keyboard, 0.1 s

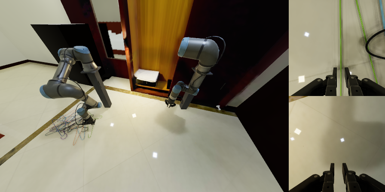R 302 782 650, -3 99 11, 84 8 -54, 20. L -716 1051 558, 1 100 0, -98 1 -22, 19. Camera 1075, 0 68 73, 100 0 0

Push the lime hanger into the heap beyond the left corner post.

L> f1
